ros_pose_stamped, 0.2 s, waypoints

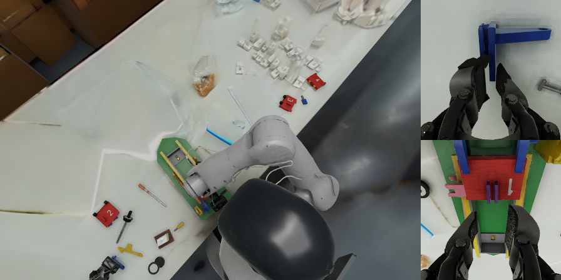R 303 0 142, 1 -1 -100, 14 99 0, 33. L 380 552 49, 32 -21 -92, -95 -5 -32, 7. Camera 209 44 1186, 20 -22 -95, -74 -68 0
right_pose: {position: {x: 0.3025, y: 0.0002, z: 0.1422}, orientation: {x: 0.072, y: 0.997, z: -0.002, w: 0.003}}
right_gripper: {position: 0.0334}
left_pose: {position: {x: 0.3801, y: 0.5520, z: 0.0491}, orientation: {x: -0.699, y: 0.687, z: -0.193, w: 0.039}}
left_gripper: {position: 0.0067}

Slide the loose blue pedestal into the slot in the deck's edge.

right_pose: {position: {x: 0.3379, y: 0.0091, z: 0.1912}, orientation: {x: 0.138, y: 0.980, z: 0.144, w: -0.011}}
right_gripper: {position: 0.0276}
left_pose: {position: {x: 0.3823, y: 0.5312, z: 0.0904}, orientation: {x: -0.715, y: 0.665, z: -0.217, w: 0.010}}
left_gripper: {position: 0.0000}
